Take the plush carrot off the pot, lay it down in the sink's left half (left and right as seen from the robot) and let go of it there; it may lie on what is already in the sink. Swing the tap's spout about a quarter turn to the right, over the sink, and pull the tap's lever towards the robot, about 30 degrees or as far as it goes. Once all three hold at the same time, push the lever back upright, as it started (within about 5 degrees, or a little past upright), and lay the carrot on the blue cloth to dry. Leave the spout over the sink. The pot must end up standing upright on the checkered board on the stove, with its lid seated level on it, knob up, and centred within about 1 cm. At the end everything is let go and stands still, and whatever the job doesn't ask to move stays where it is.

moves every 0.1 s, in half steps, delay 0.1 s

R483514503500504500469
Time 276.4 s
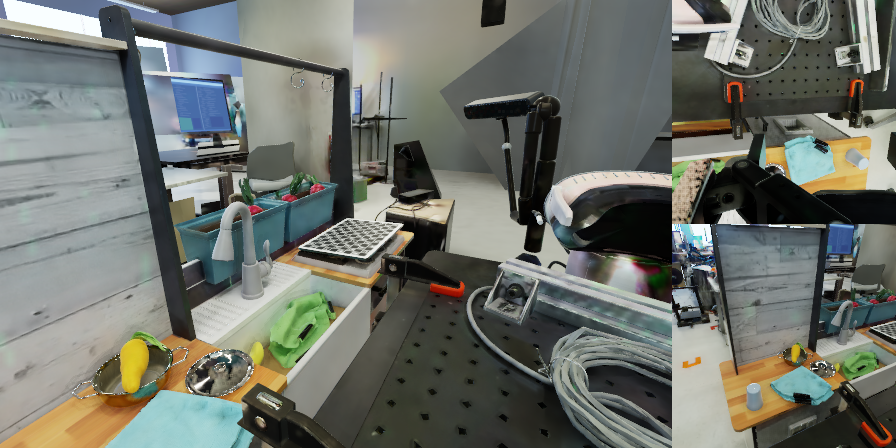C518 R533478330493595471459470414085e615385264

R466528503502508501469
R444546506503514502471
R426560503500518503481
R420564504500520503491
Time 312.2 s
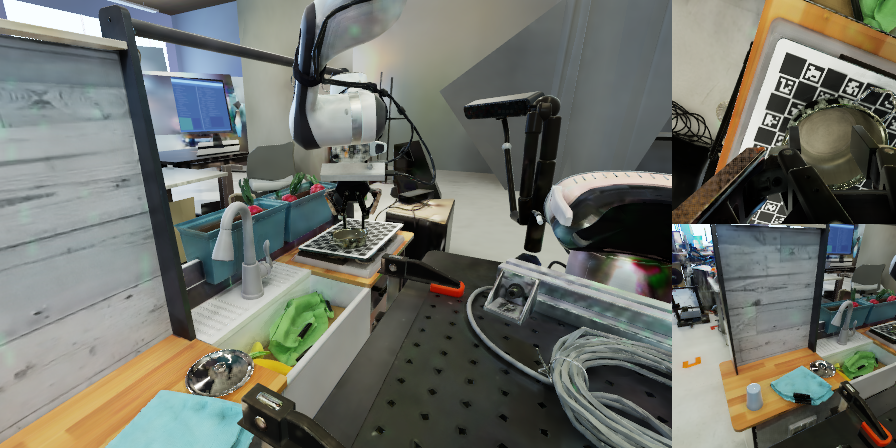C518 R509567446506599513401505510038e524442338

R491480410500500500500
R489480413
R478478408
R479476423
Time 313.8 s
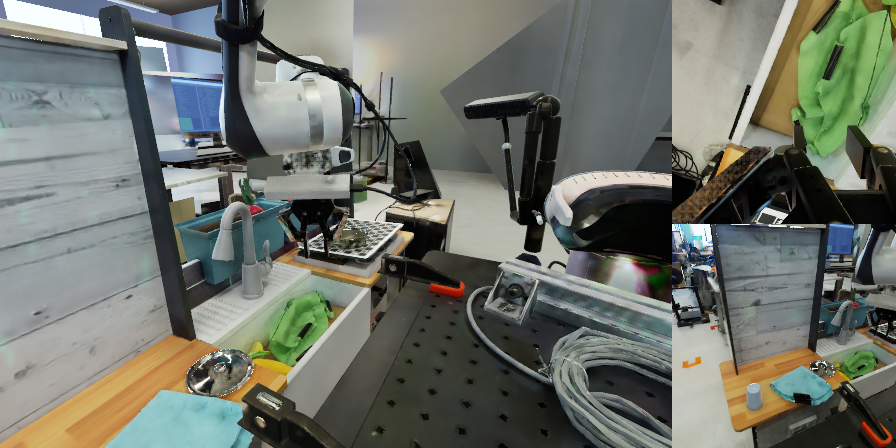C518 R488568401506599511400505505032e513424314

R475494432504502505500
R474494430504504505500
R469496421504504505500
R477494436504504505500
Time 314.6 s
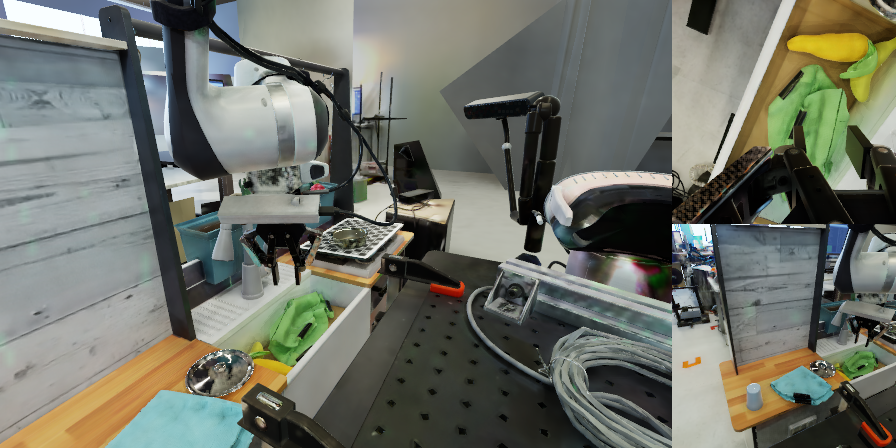C518 R476571380504599510400504503032e509422304

R477496436504504505500
R475498435504502505500
R470498429504502505500
R478496442504504505500
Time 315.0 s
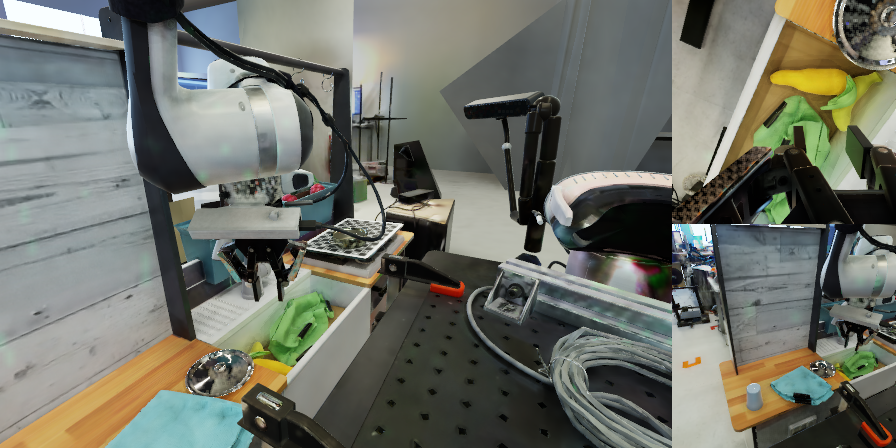C518 R470573370503599510400503502032e508422299

R472500443504504505500
R467506447504504505500
R465510450504504505500
R467512457505504504500
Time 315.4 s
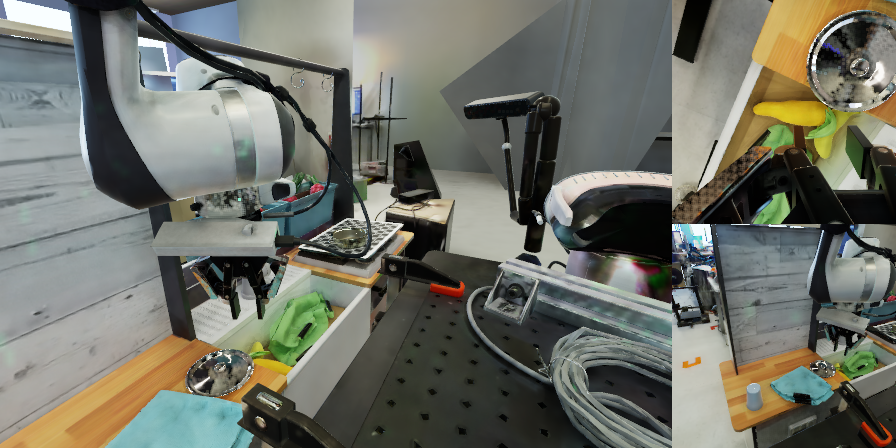C518 R464574359502600509400502501032e507422294

R470516470505504504500
R470518483505504504500
R476520492505504504500
R478518499506504502500
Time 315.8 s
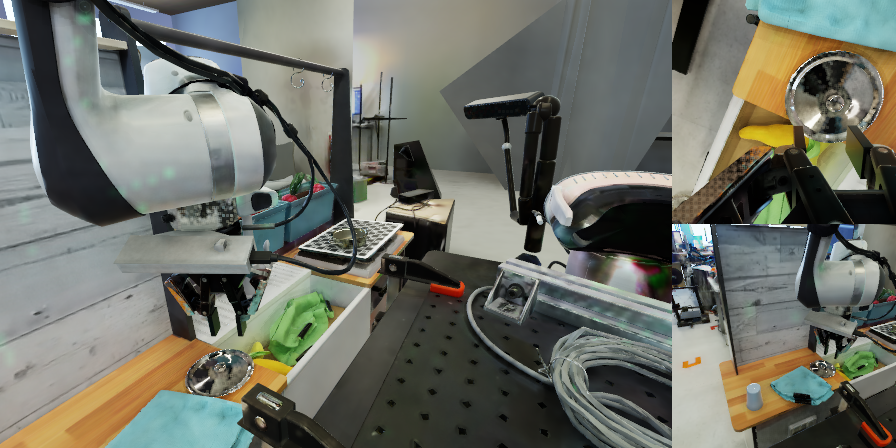C518 R459576352502600508400502501032e506423290

R483516503506504502500
R484514501506502502500
R487512501
R487512501
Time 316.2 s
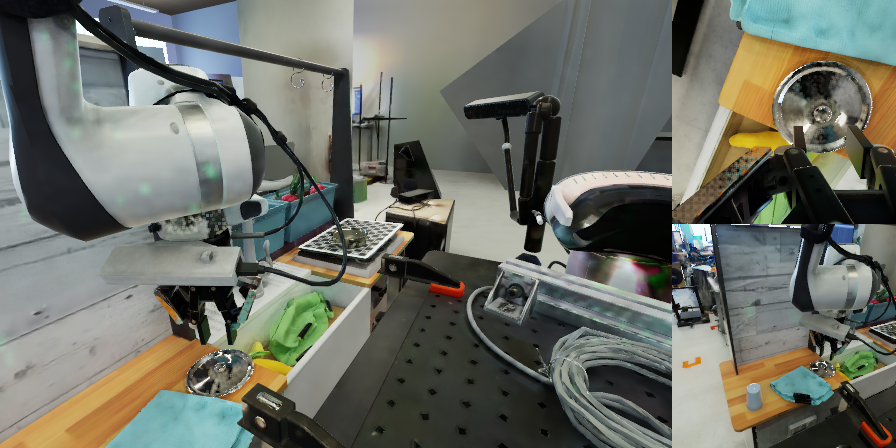C518 R456578350502600509400501501032e504426289

R487512501
R492510504
R495508506
R500504510
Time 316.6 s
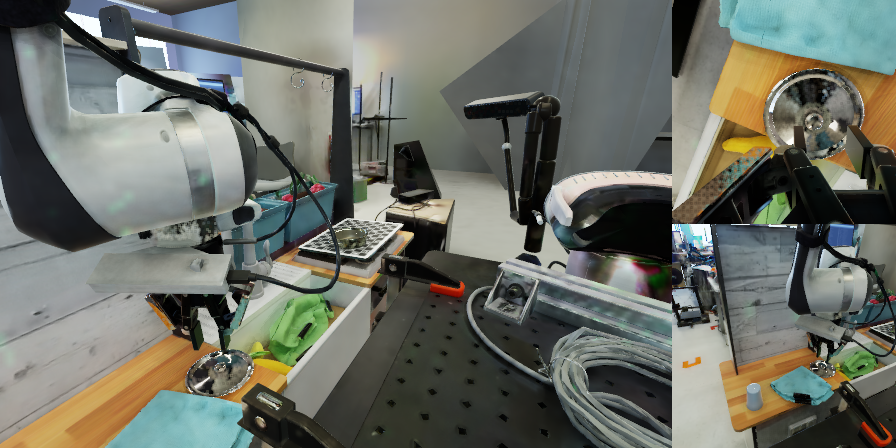C518 R454579349501600509400501500032e504427288

R502502511
R502502511
R503502510
R503502510
R502500511
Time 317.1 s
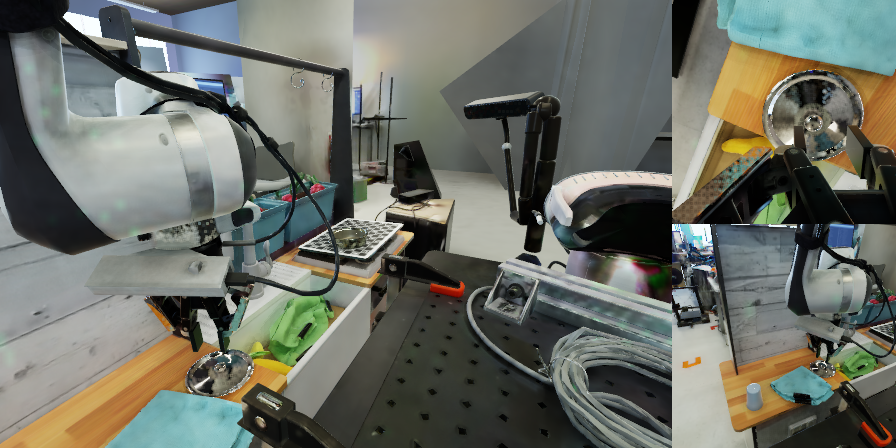C518 R454579349501600509400501501032e504428288

R500500510
R498498506
R499500502
hold
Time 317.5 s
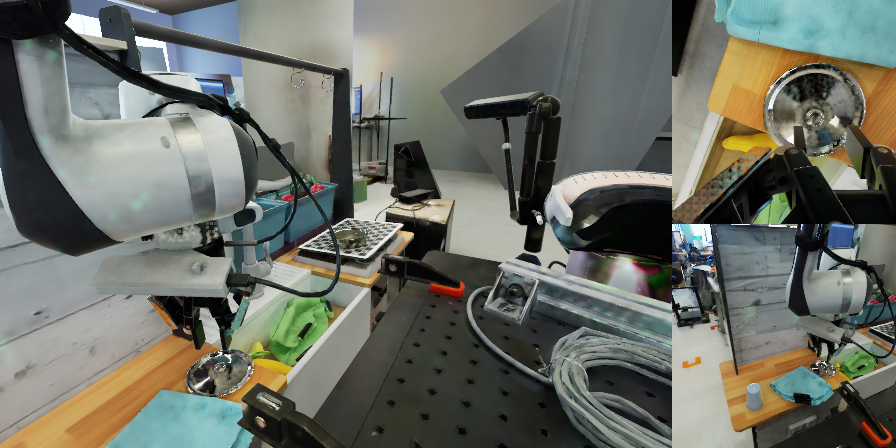C518 R454580350501599510400501502032e503428288

hold
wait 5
R502520501
R502544504
R503562507
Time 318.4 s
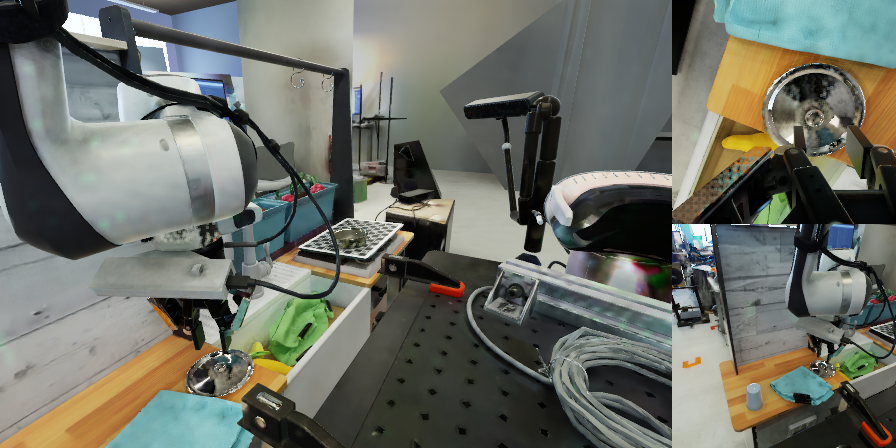C518 R454580350501599511400501502032e503429287

R500574507
R495564506
R492550504
R489530502
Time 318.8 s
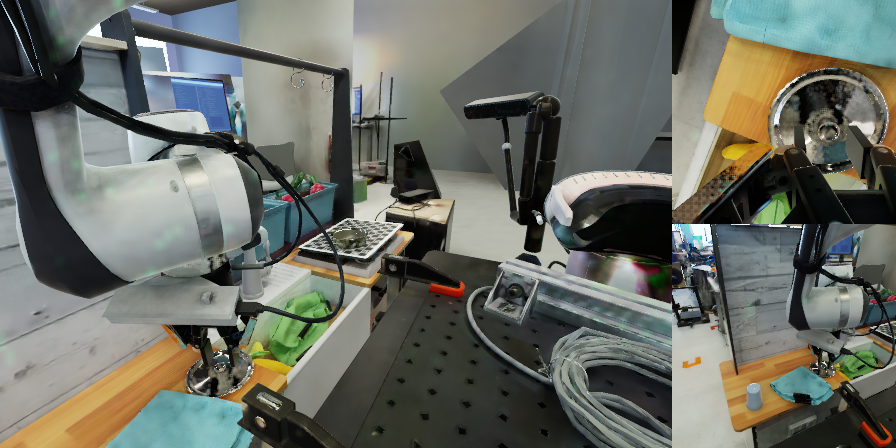C518 R456589351502599512400502502032e501435289

R486518499496500505500
R487510498495500504500
R490506497495500504500
R492504497
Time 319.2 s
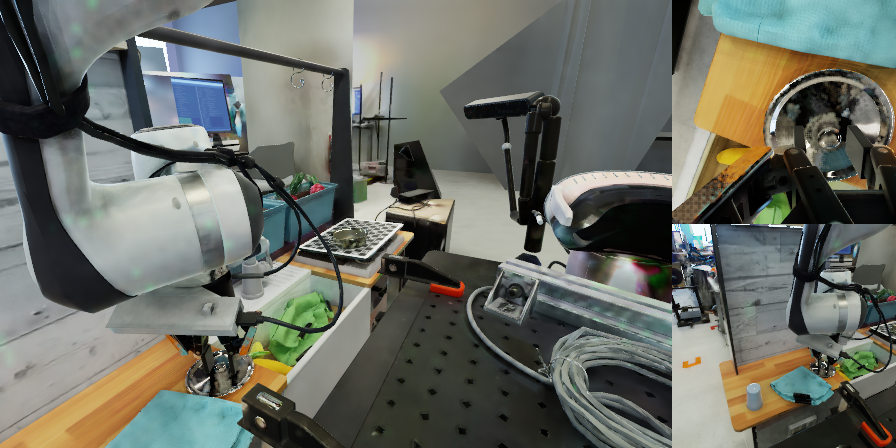C518 R455591352502599512400502502032e501438289

R494504495
R495504494496500502468
R493504493496500502468
R495504494496500502470
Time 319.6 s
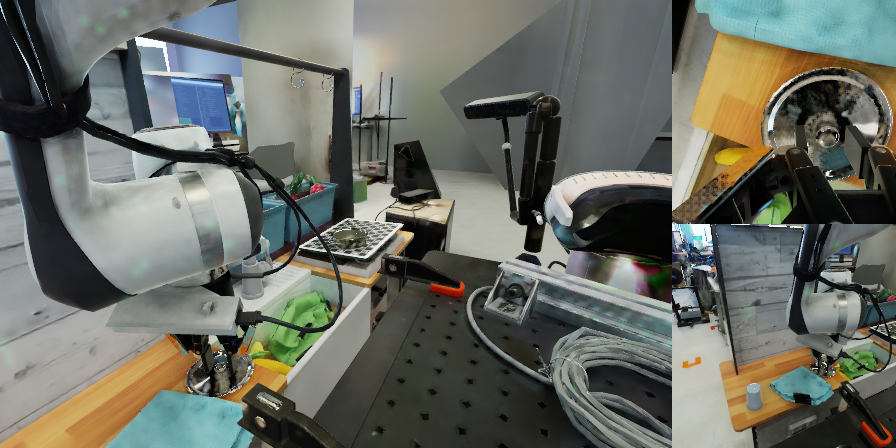C518 R455591352502599512400501502025e501438290

R498502496496500502480
R501504496497500500484
R501504496497500500484
R501504496497500500484
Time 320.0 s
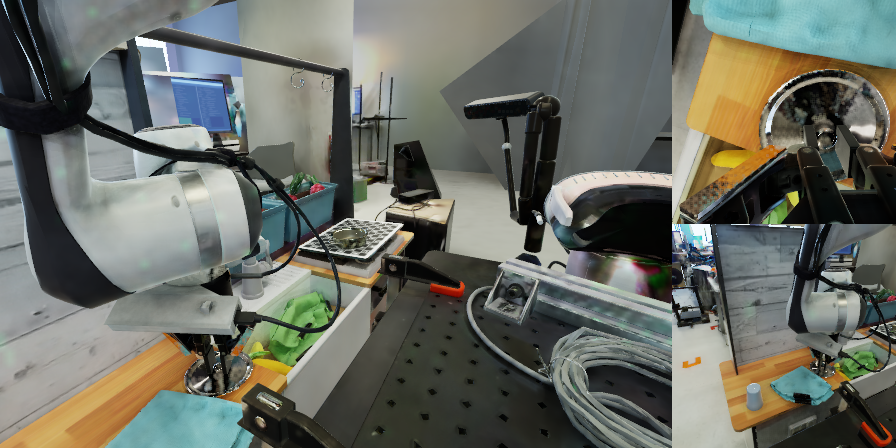C518 R454591352501599511400501502017e501438291

R502504494
R502504494
R502504494
R502504494
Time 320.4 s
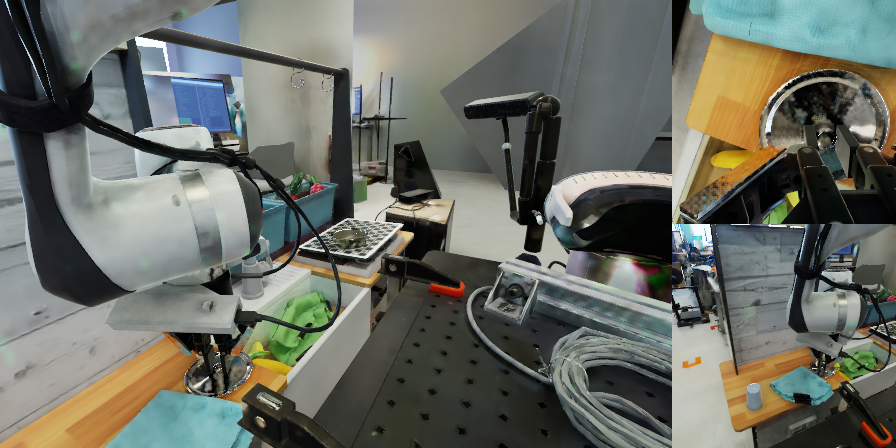C518 R454591352500599510400500502017e501438292

R504484495
R504464495
R517438497
R532412501
R551400505
R564398504
R557422497
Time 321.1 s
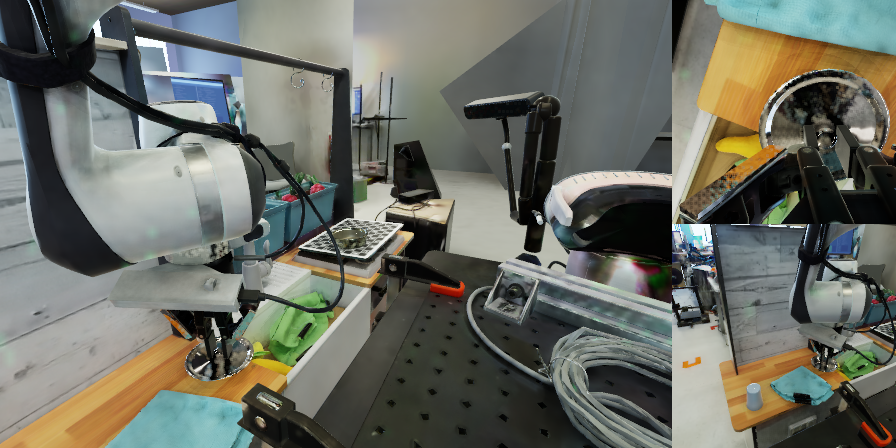C518 R455584354499599511400499502017e503432292

R544446490
R531466488
R523476489
R519482491
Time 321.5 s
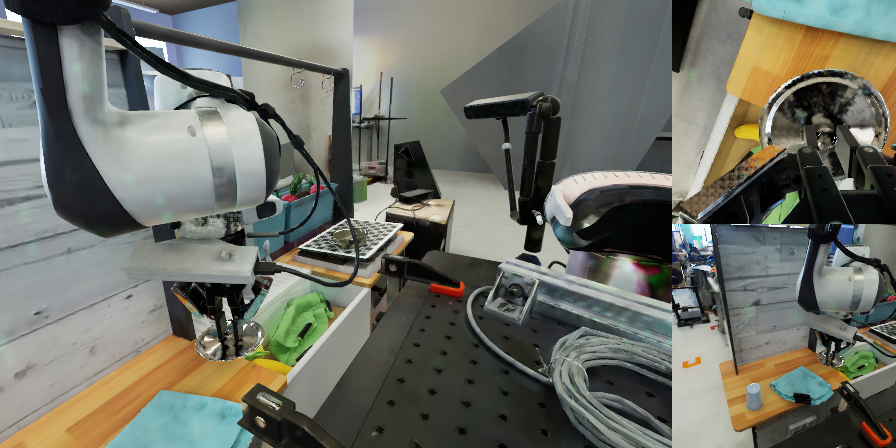C518 R460578354499600510400499502017e505425292

R515482493
R508484496
R504488498
R502494501
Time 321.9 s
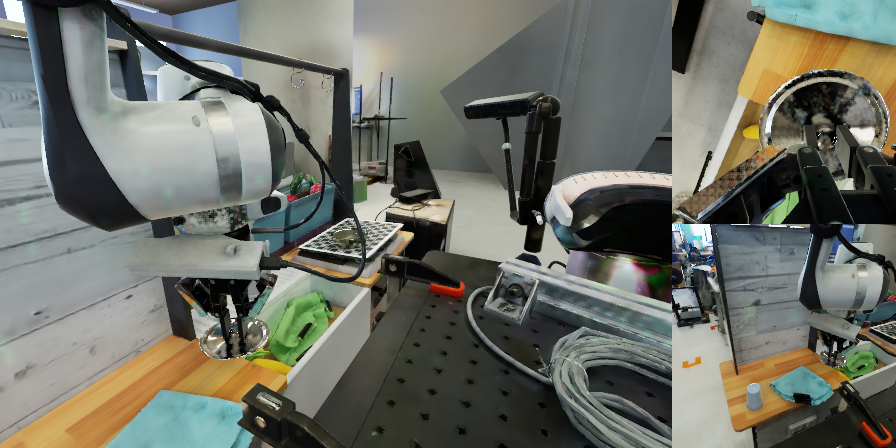C518 R461576353500600510400500502017e506423291

hold
R500504503
R499504502
R499504502
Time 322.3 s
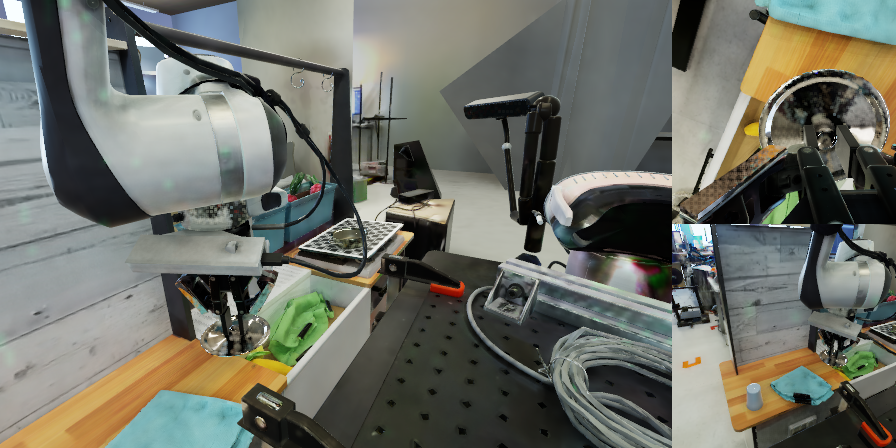C518 R462575353500600510400500501017e506422290

R499504502
R499504502
R497504500
R497504500
R496504502
R498504503
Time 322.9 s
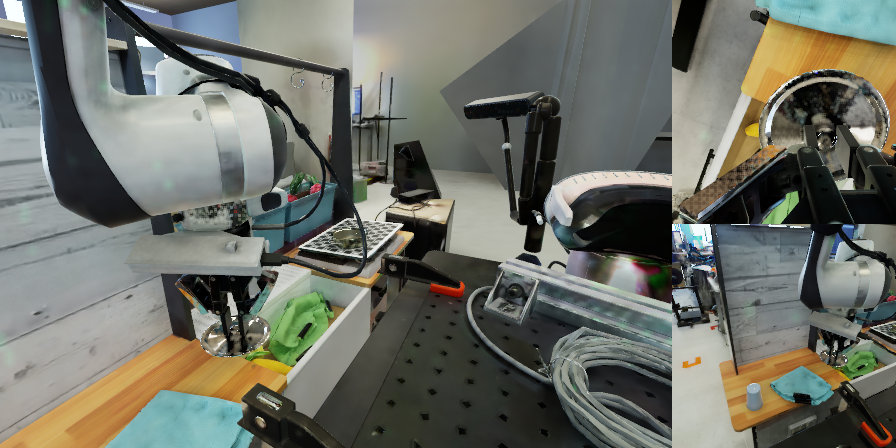C518 R462575353501600510400500502017e506422290

R498504503
R508500523
R518496543
R532490565
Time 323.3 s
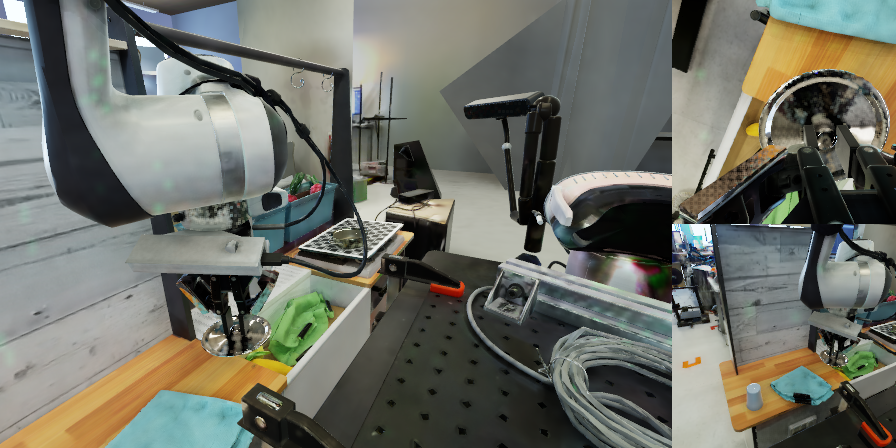C518 R462575354501600510400501503017e507422291

R540486581
R542484582
R542480582498496499490
R540478578498494499490
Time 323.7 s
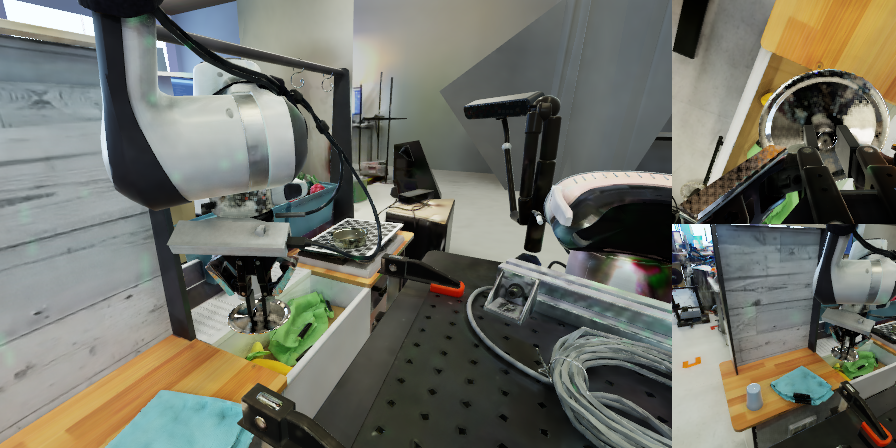C518 R469574366502599511400501504017e508422297

R538474577497494500490
R524480549497494500490
R525480550496494502490
R526478556496494502490
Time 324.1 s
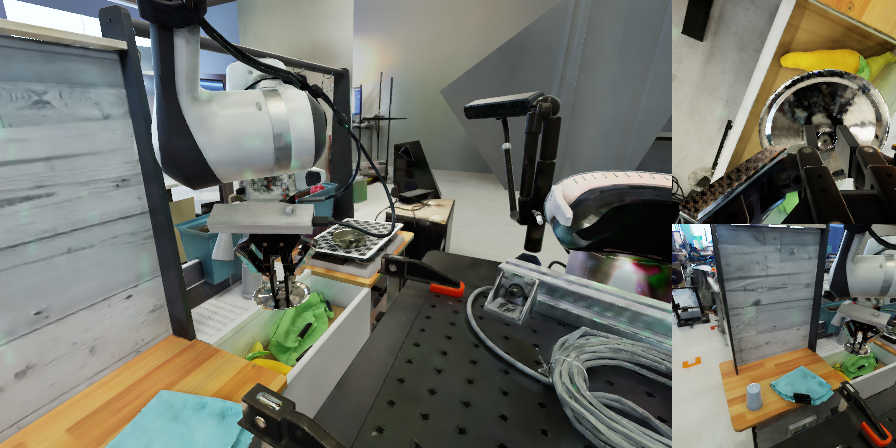C518 R476572377503599511400503504017e510421304

R532476568496494502490
R524478552496494502490
R523478556
R524478559
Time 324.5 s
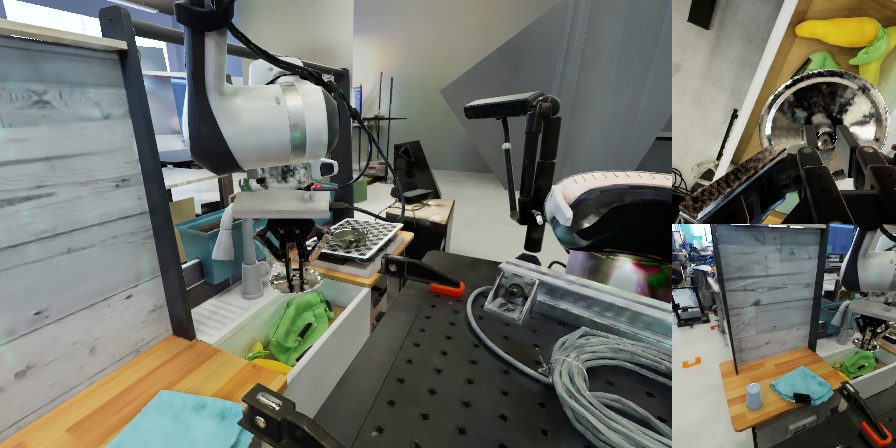C518 R481570387504599510400503504017e512421309

R528478570
R520482554
R521482560497496500490
R519484566
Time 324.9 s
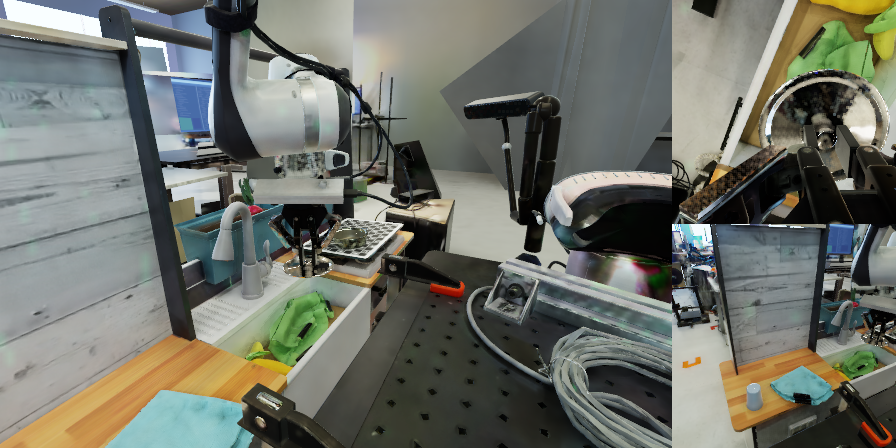C518 R486568396503599509400503504017e514421315

R521484577
R514490559500494500490
R516496566500494500490
R517498572500494500490
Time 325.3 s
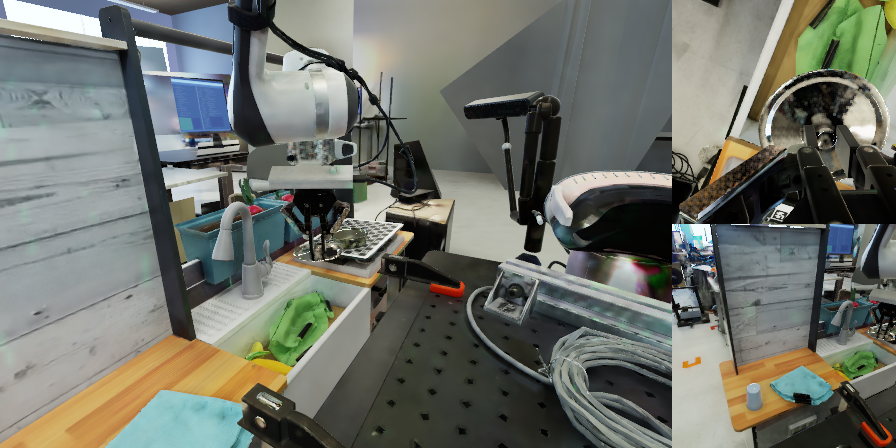C518 R490564406504600509400503505017e517421319

R518498585500494500490
R512500568500494500490
R513500571500494500490
R512500575498492499490
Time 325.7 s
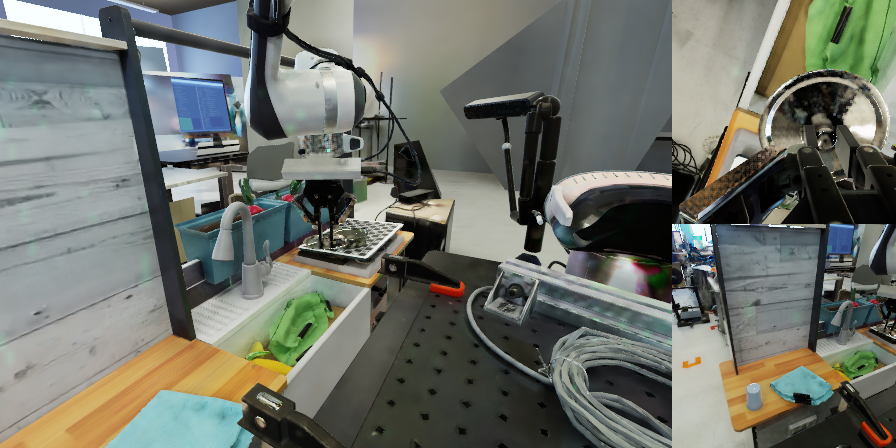C518 R494563416504600509400504505017e519424324

R514500587498492499490
R507502569500494500490
R510504574500494500490
R511504577500494500490
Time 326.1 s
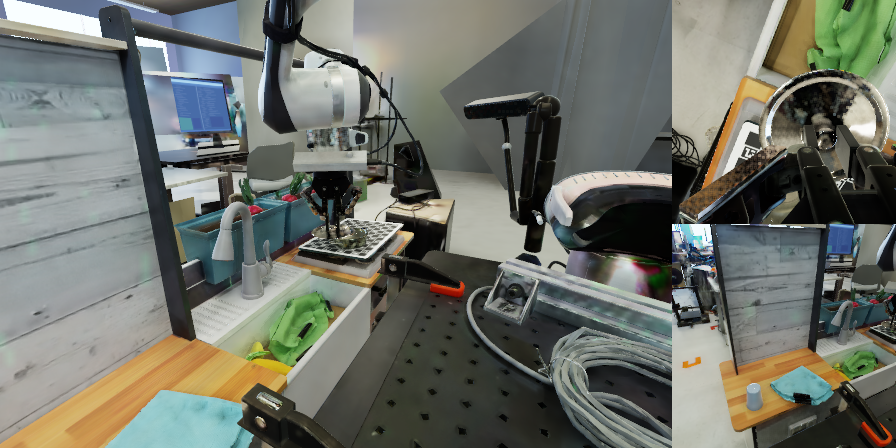C518 R498561427505600508400504505017e522427330

R513504588500492500490
R508506570500492500490
R510510574500492500490
R512514575500494500490
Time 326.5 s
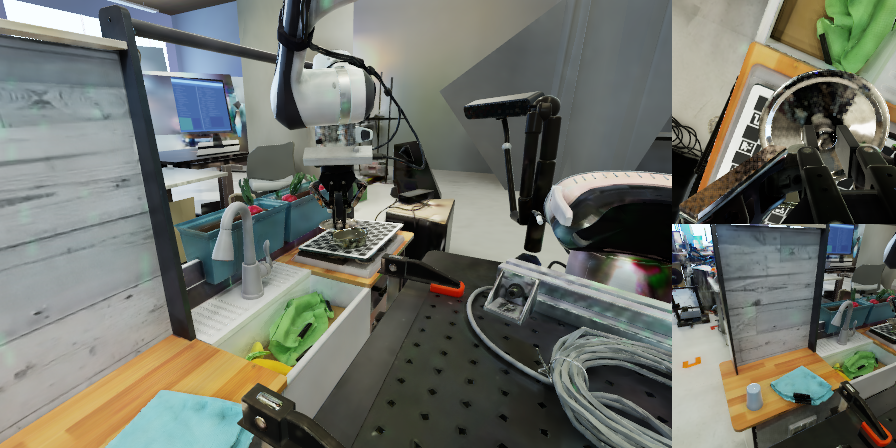C518 R501560437505600508400505505017e525432335

R511516577500494500490
R508518570500494500490
R506518564500492500490
R500520552500492500490
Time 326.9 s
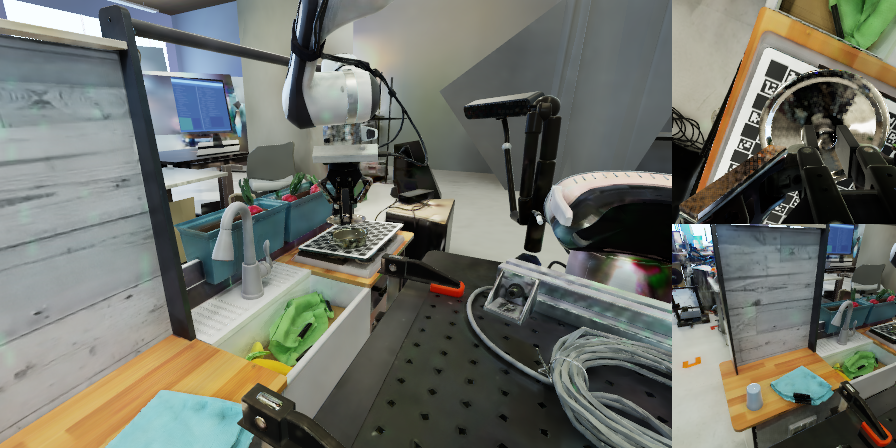C518 R506560447506600507400505505017e528437341

R496518544500492500490
R493518537502492501490
R492516531502494501490
R493516527502494501490
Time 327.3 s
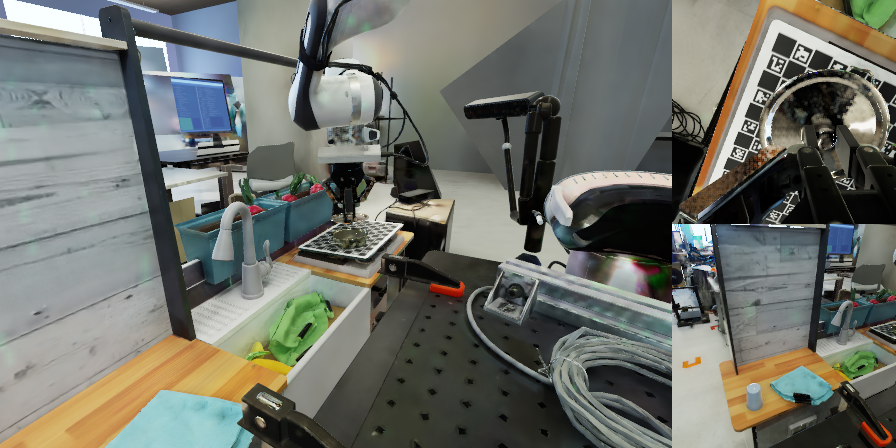C518 R508561452506600507400506505017e531443344

R492514524499494502490
R494514523499494502490
R494512523499494502490
R490512517
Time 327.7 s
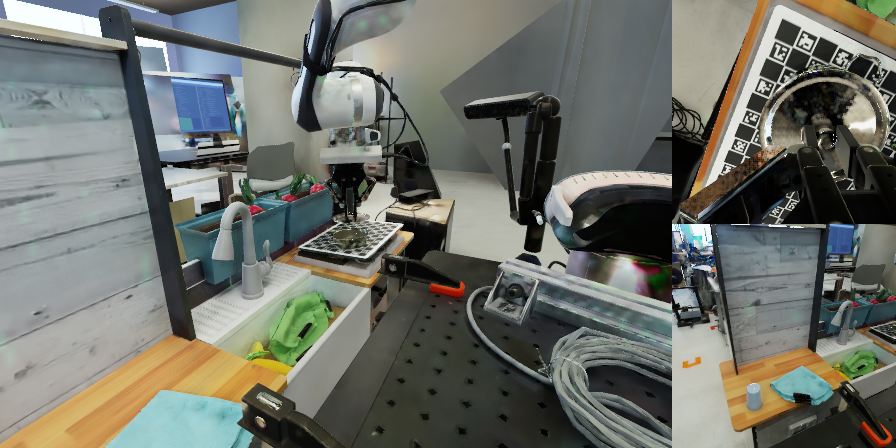C518 R509562455506600507400506504017e532445346

R487512511
R485510507
R483510503
R486510502
